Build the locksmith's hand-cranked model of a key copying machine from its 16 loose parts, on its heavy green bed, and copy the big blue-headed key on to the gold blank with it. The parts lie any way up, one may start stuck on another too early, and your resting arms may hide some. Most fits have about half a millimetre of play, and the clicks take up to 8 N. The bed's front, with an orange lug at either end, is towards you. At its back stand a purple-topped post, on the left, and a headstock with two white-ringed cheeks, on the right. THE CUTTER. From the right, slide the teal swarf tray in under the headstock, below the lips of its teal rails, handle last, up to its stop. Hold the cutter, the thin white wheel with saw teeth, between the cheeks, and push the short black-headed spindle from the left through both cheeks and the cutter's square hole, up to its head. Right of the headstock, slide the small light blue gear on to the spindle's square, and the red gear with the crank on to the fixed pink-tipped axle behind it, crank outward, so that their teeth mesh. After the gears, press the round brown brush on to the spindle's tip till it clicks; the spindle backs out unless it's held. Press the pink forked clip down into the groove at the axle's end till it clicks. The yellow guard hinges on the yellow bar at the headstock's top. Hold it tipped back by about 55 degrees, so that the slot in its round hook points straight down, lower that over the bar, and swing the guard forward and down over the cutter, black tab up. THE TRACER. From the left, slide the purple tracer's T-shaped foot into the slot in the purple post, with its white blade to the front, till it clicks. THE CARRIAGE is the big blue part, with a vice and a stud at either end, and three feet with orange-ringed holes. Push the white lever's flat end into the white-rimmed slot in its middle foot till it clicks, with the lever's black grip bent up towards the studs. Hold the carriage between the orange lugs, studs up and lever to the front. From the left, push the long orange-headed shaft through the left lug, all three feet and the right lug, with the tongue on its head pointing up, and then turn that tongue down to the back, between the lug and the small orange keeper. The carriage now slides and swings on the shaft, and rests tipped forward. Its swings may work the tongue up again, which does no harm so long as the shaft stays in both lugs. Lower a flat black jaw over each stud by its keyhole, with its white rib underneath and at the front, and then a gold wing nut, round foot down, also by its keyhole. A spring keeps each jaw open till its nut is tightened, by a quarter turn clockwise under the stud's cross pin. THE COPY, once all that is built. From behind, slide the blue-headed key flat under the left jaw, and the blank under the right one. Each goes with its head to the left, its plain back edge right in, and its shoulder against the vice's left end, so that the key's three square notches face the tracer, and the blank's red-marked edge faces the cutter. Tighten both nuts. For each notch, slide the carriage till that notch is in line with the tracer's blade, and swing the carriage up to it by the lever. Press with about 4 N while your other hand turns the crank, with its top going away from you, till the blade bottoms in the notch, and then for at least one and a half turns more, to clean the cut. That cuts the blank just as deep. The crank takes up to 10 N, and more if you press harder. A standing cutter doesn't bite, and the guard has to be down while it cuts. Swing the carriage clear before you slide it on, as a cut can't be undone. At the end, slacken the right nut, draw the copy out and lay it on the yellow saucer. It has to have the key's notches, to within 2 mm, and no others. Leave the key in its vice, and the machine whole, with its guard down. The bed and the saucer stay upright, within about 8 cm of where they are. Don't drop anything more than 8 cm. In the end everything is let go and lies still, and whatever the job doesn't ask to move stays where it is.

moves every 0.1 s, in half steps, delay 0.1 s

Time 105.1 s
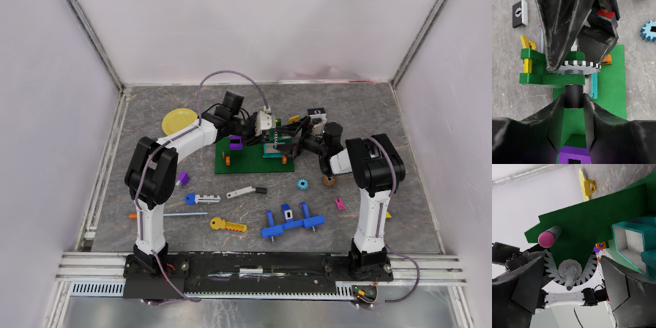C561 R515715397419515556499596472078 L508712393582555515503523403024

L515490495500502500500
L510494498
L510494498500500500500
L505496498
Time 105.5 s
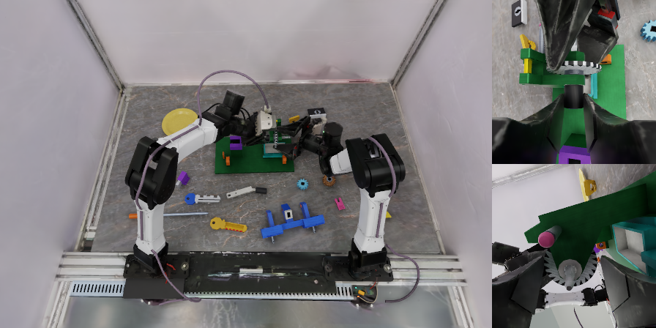C561 R515715397419515556499596472078 L508712393582555515503523403024

L503500499499498502500
L503498499
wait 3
R522494494498500499500 L503498499499498502490
R544490488496500498500
R568490498489506491500
R590488514485512485500
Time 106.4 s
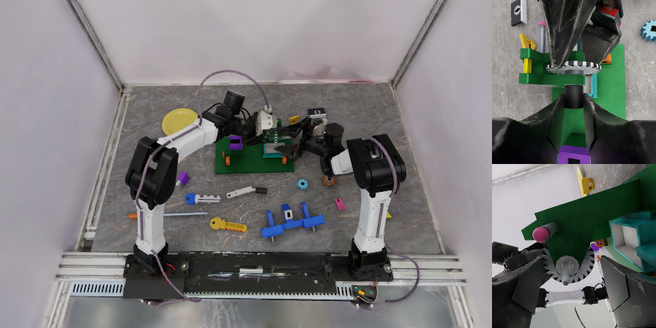C561 R517716396419517556499595470078 L508712393581556515503523403024

R585494530480518474500
R573504533475520468500
R560510528471520461500
R560516521468522458500
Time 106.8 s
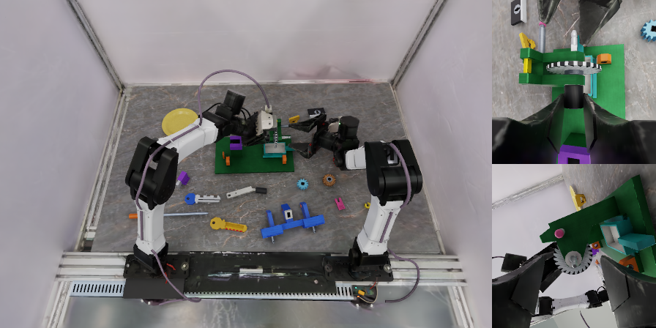C561 R529714399426530560505592461078 L508712392581556516503522403023

R568518505464520457500
R573518492463520454500
R572514474461516453500
R567510459459512452500
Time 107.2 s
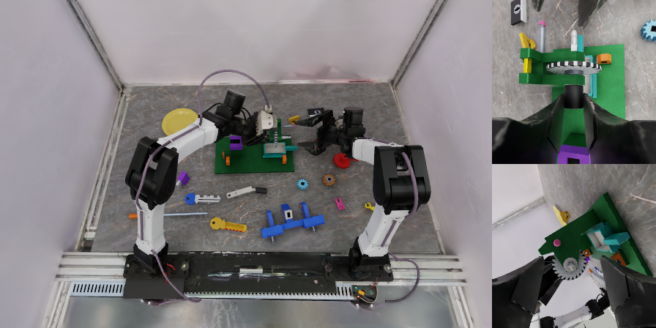C561 R536716400438552559517582446078 L508712392581556516503522403023

R549514447459508452500
R533518438459504452500
R514528430460502451500
R498530428461500449500
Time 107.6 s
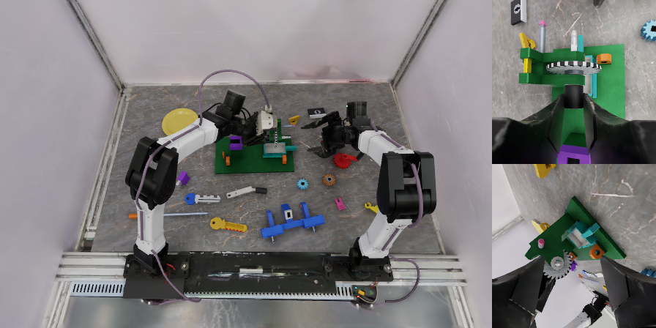C561 R543718395453573551530567432078 L508712392581556516503522403023

R488528425466496447500
R492524427469496445500
R503516427474496443500
R510510430477496442500
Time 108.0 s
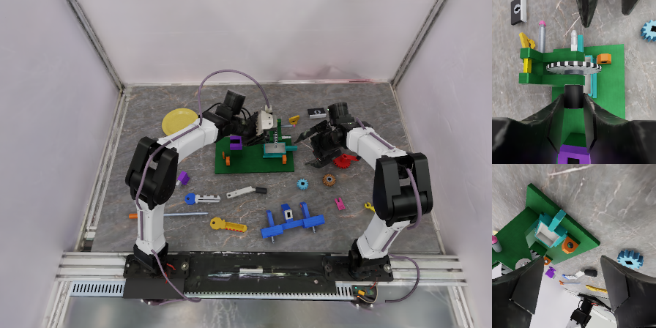C561 R538723383470589534546545423078 L508712392581556516503522403023

R516500431481494442500
R520494432483494443500
R526486433486494442500
R530482439489494445500
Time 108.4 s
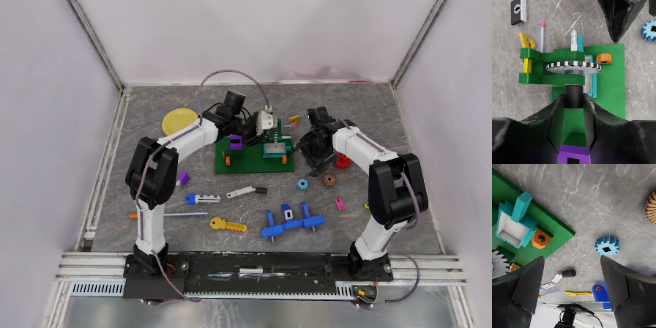C561 R536726373490597524560525424078 L508712392581557516503522403023

R532480455494498454500
R535484463496498459500
R534488471498500464500
R529490473499500467500
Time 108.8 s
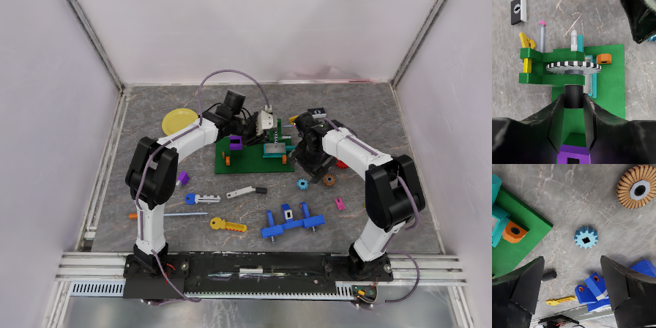C561 R537726366507598519568509427078 L508712392581557516503522403023

R523488482500500474500
R522494490502502481500
R519498495501504487500
R518504499502506490500
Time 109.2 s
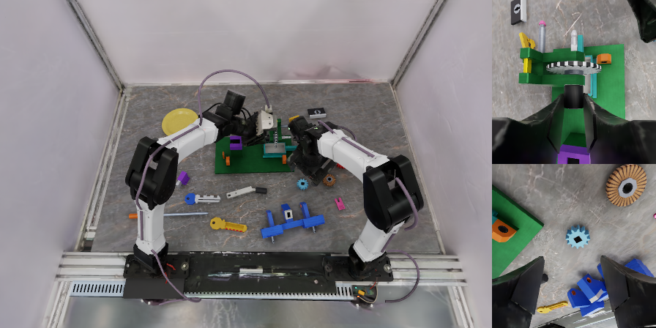C561 R538726363514597519570504429078 L508712392581557516503522403023

R515510495502506490500
R516514494500506489500
R514510497501504492500
R511504500501504492500
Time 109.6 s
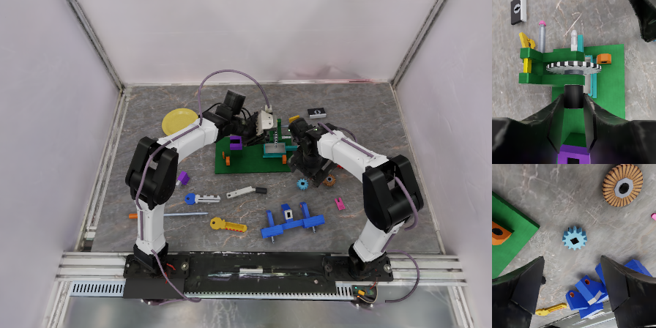C561 R539727363516597518570502428078 L508712392581557516504522403023

R513504501501504492500
R513502499501504492500
R513502499501504492500
R513502499501504492500
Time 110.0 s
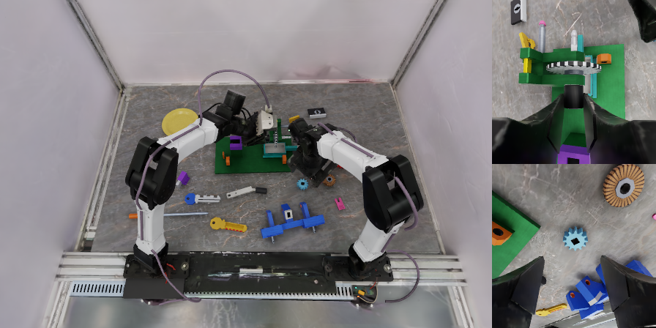C561 R539727363516597519570503428078 L508712392581557516504522403023

R512502498501504492500
R510502498501502494500
R506502496
R504502495
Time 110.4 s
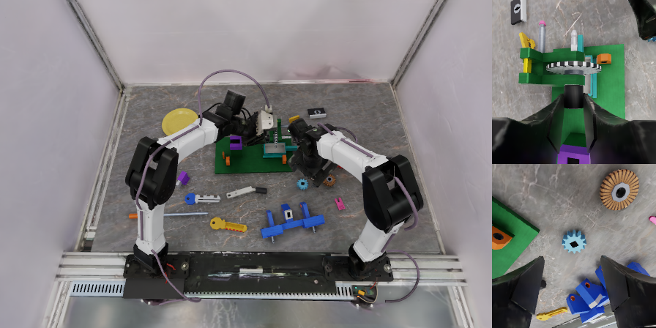C561 R540727363518596520569502427078 L508712392581557516504522403023

R502500496
R500500496
hold
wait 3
R500518500498500499485
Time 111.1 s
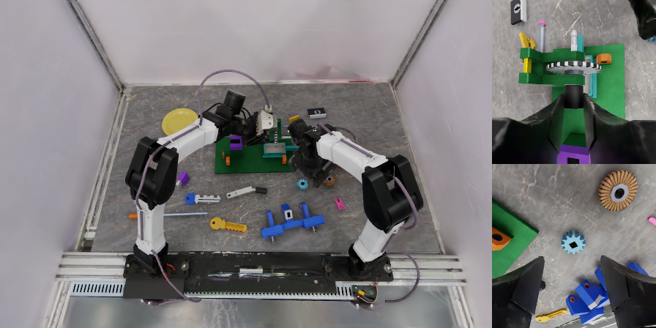C561 R540727363519596520569501427078 L508712392581557516504522403023

R500534500498500499485
R501544498498498499489
R499540502
R495534507
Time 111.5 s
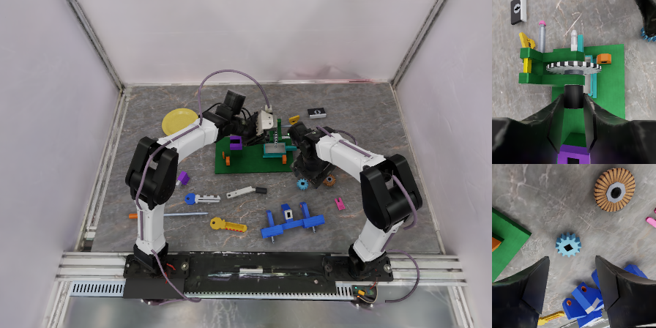C561 R541731361521596517569498427063 L508712392581557516504522403023

R491528511
R492528509
R494526508
R494524508
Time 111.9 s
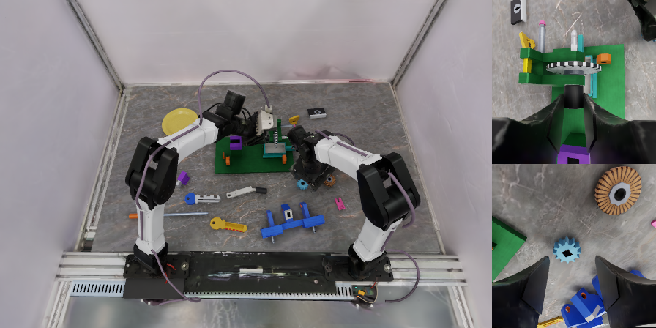C561 R541734361520596518569499428063 L508712392581557516504522403023

R494524508
R492526508
R493526506
R495520507
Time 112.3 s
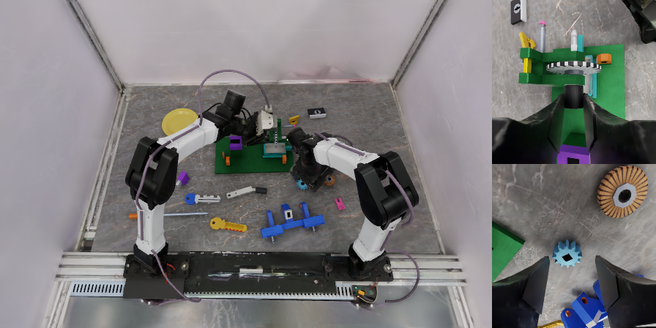C561 R540736361520596518569499428063 L508712392581557516504522403023

R496514509
R496510509
R496510509
R497510507
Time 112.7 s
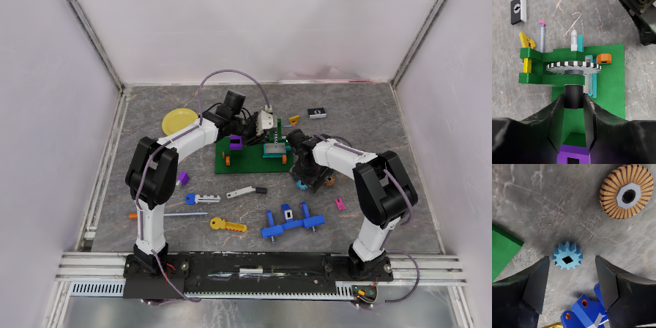C561 R540737361520596518569499428063 L508712392581557516504522403023

R497510507
R498508506
R498504504
hold
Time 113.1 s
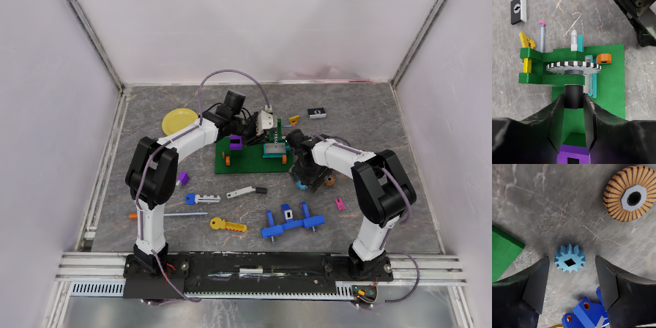C561 R540739362520596519569500428063 L508712392581557516504522403023

hold
hold
hold
R501500498498500499460
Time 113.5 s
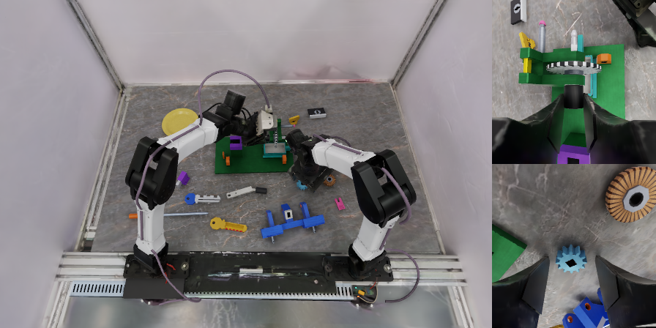C561 R540739362520596519569500428063 L508712392581557516504522403023

R501500498498500499460
R501500498498500499460
R501500498498500499462
R501500498498500499462
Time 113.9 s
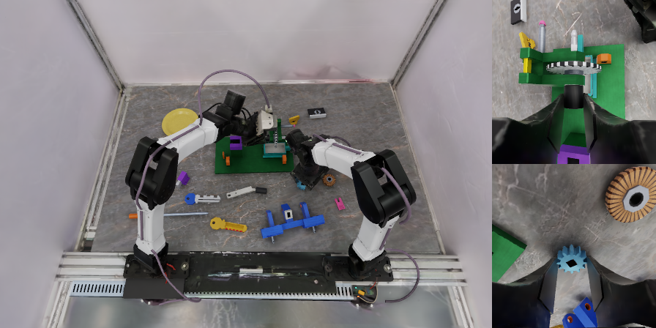C561 R540739362520596519569500428039 L508712392581557516504522403023

R501500498498500499462
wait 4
R499476497
R501454494497500501490
R496436505497502512490
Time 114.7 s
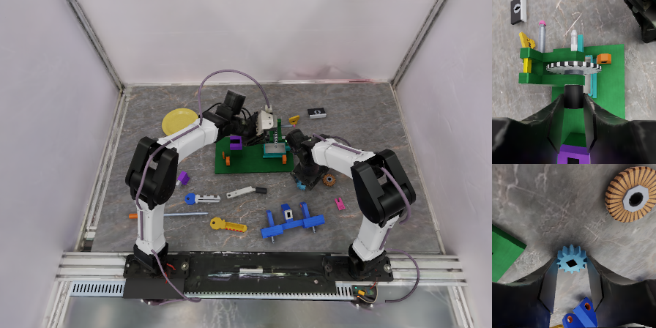C561 R540738362520596518569499428040 L508712392581557516504522403023

R490424519499504523490
R481434533498506540490
R481446544500506552490
R480458548502504557490
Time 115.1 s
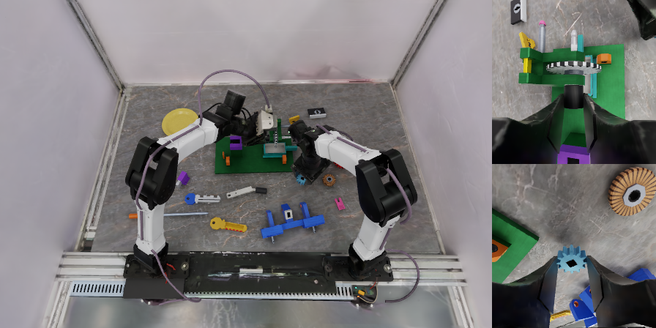C561 R539732365513598515566503425040 L508712392581557516504522403023

R474462552505500561490
R472460560508498562490
R474458572514498565490
R481456575518496564490
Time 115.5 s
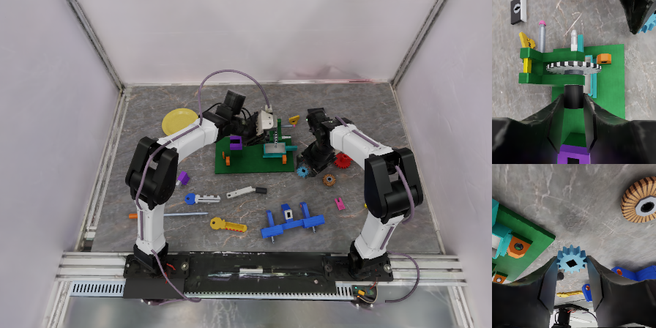C561 R539729371491599513559516421040 L508712392581557516504522403023

R488454575521494563490
R494446576525492563490
R499438580533492562490
R503432580537492561490
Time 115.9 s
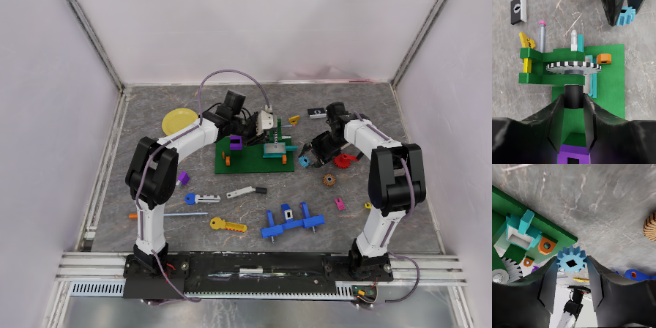C561 R541727380467593517550532419040 L508712392581557516504522403023

R508430579540492560490
R503430580545490558490
R499432580547490557490
R486436574550486556490
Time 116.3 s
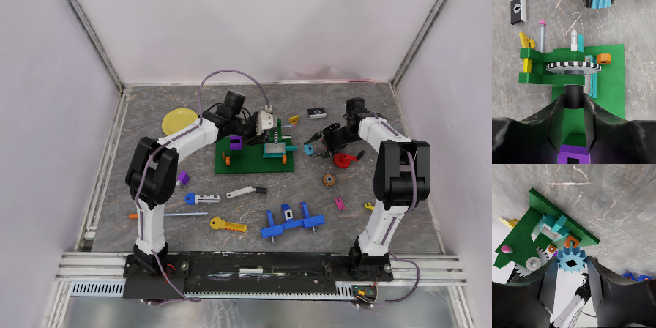C561 R545722389447580528537551422040 L508712392581557516504522403023

R476440572552484557490
R469444563553482555490
R467446553550482556490
R469446537548478555490
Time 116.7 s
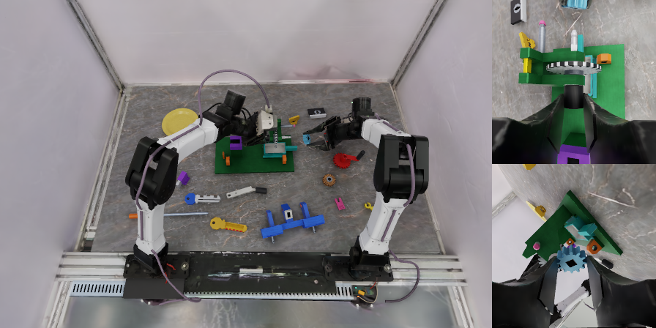C561 R542720398431562537527570433040 L508712392581557516504522403023

R473448523546476554490
R478448506547472553490
R483448493545468552490
R488450477547464548490
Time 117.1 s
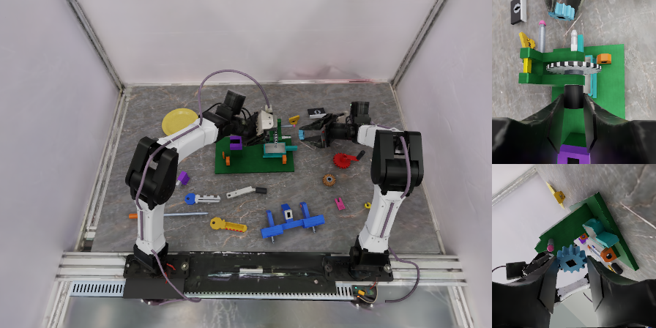C561 R538719402418541540514582445040 L508712392581557516504522403023

R492454468546462546490
R489460460540462539490
R487462460535466530490
R486464461531470524490
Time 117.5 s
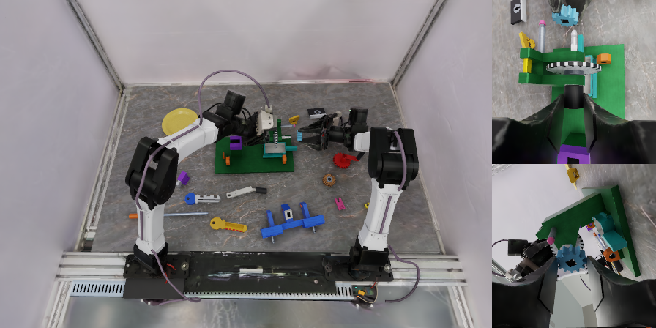C561 R536719400408520533504590457040 L508712392581557516504522403023

R487464464527476518490
R483470469522480514490
R480474474518484510490
R477476477515486506490
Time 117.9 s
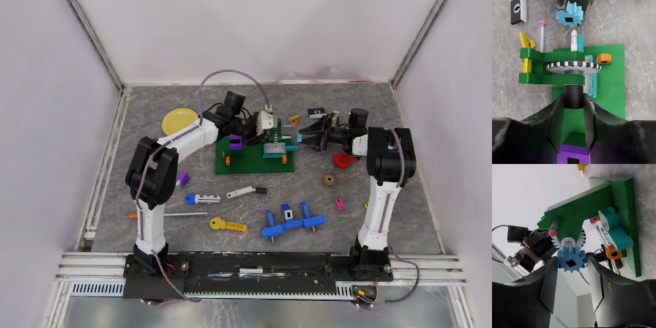C561 R535717398405512530500593463040 L508712392581557516504522403023

R474478478513486505490
R481482479511488505490
R487484479511490505490
R493486482509490504490
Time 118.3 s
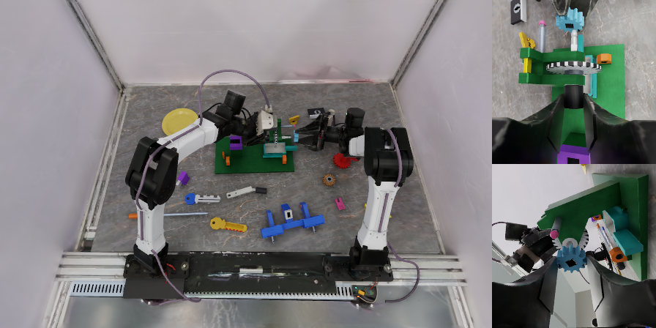C561 R532716398404510528500594465040 L508712392581557516504522403023

R496486483510492502490
R496486483510492502490
R496486483510492502490
R496486483510492502490
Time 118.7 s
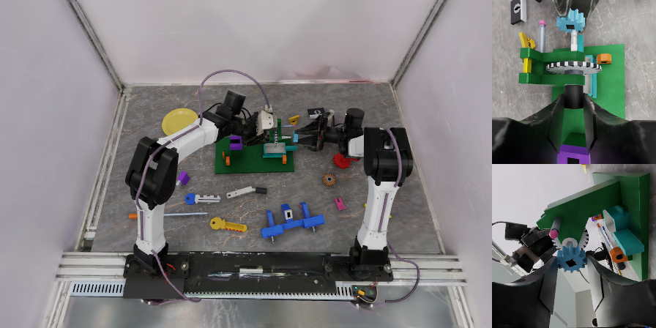C561 R532716397404510528500594465040 L508712392581557516504522403023

R497486488510492502490
R497486492508494501490
R500488496506496501490
R501490498
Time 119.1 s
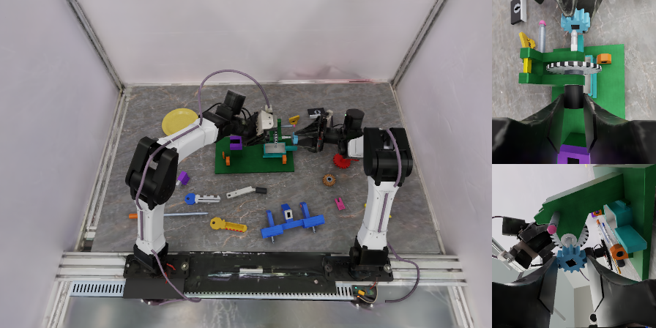C561 R532716396403508525500594466040 L508712392581557516504522403024

R502490501
R501492503
R501492503
R501492503
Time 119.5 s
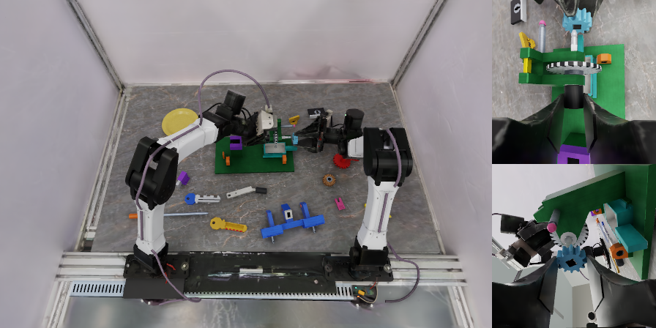C561 R532716395403508524500595468040 L508712392581557516504522403024

R501492503
R501494503
hold
hold
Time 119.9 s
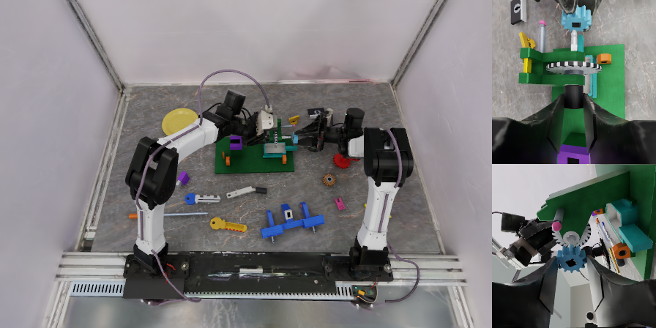C561 R532714395403508524500595469040 L508712392581557516504522403024

R501502503
hold
hold
hold
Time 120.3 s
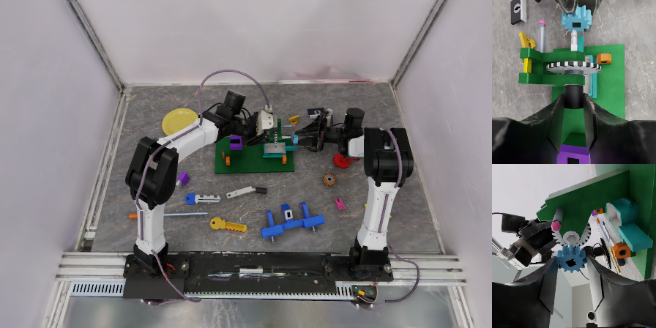C561 R532714395403508524500595468040 L508712392581557516504522403024

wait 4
R496500505
R491500505502500501490
R493500506
R494500504
R494502504
R497504503
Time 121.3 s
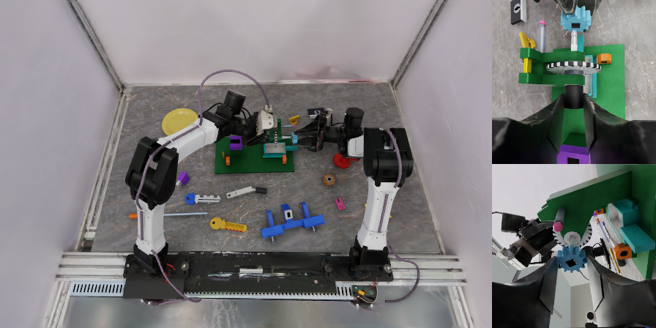C561 R531714395403508524500595469040 L508712392581557516504522403024

R497504503
R497504503
R497506501
R499508502
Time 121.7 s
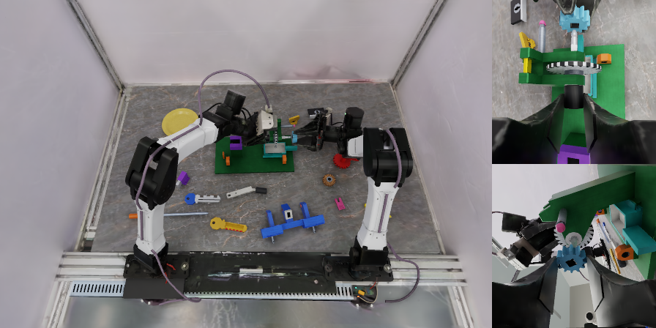C561 R531713396403507524500595470040 L508712392581557516504522403024

R499508502
R500508500
R500510500
R501510498
R501508498
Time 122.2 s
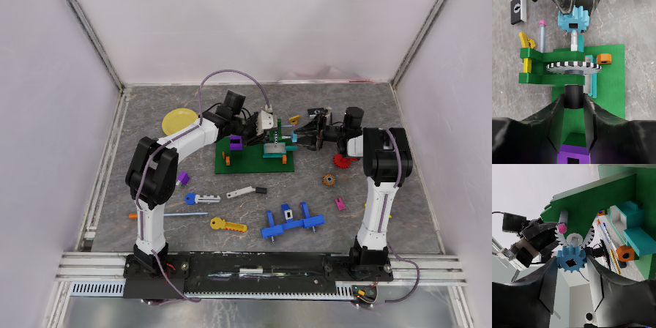C561 R531713396403507524500595470040 L508712392581557516504522403024

R500504500
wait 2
R498500499
R496500500
R494502499
R492502499
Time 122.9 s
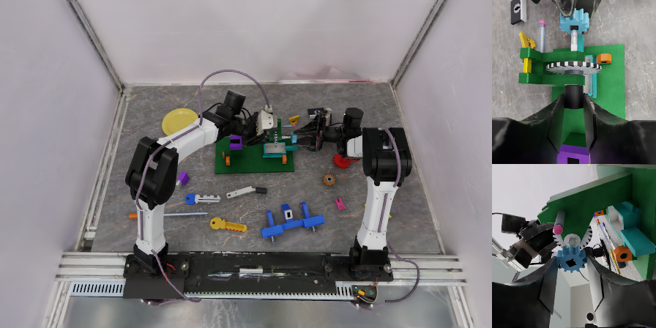C561 R530714396403507524500595469040 L508712392581557516504522403024

R492502499
R492502499
R491502501
R489502500
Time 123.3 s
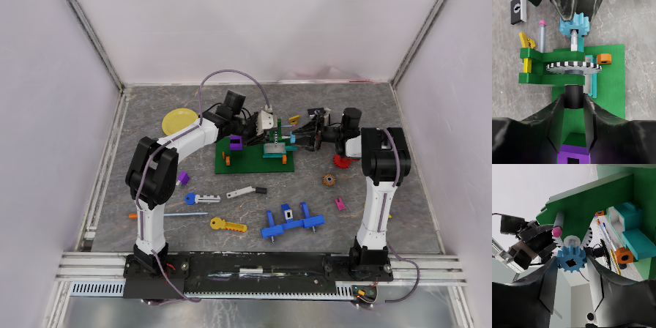C561 R529714396403508524500595469040 L508712392581557516504522403024

R489502500
R490500498
R492500499
R496502498
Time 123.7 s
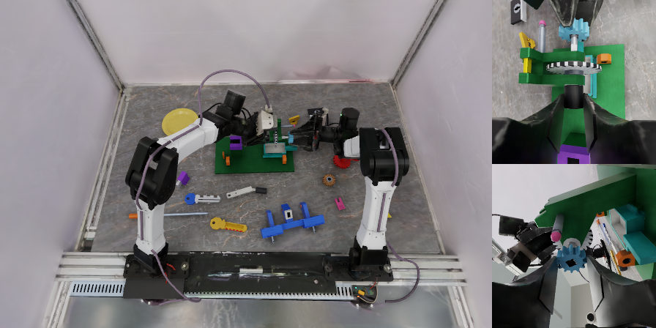C561 R527714396403508523500595469040 L508712392581557516504522403024

hold
hold
hold
R494502498
R488502497
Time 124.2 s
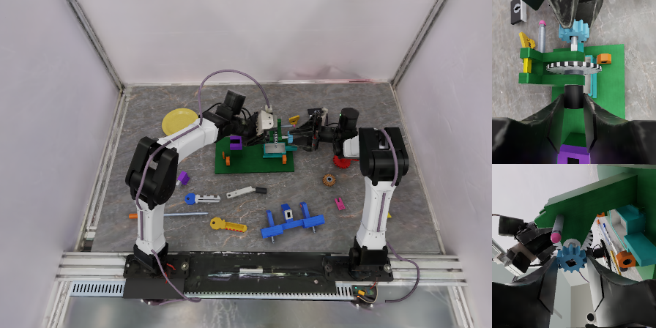C561 R527714396403507523500595469040 L508712392581557516504522403024

R488502497
R488502497
R490502498
R493502497
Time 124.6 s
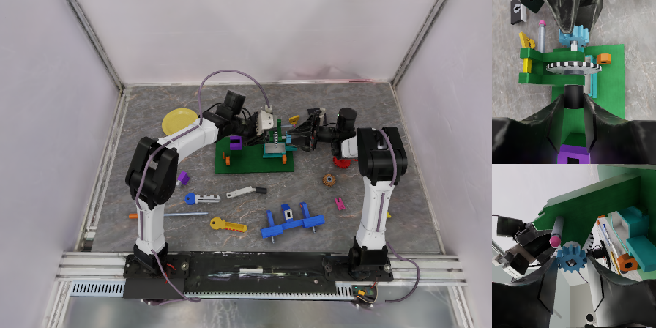C561 R525714396403507523500595469040 L508712392581557516504522403024

R493502497
R494502498
R494502498
R493502497
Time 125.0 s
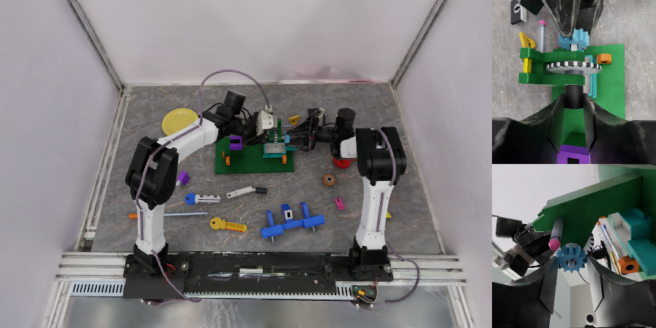C561 R524714396403507523500595469040 L508712392581557516504522403024

R492502499
R493502497
R494502498
R494502498
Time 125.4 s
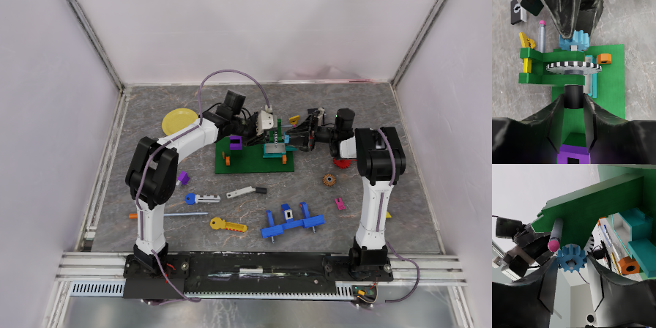C561 R524714396403507523500595469040 L508712392581557516504522403024

hold
hold
hold
hold
